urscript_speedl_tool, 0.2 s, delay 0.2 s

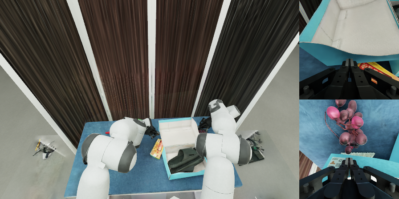R 370 1061 681, -61 79 8, -12 0 -99, 1. L 44 1061 637, 72 68 14, 19 0 -98, 1. Camera 1154, -1 73 69, 100 2 0

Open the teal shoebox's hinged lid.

speedl(in_tool([-0.041, 0.115, -0.137, -0.10, 0.18, -0.30]), a=5) # right
rq_move(255) # right
speedl(in_tool([0.106, -0.011, -0.185, -0.02, 0.03, -0.05]), a=5) # left
rq_move(254) # left
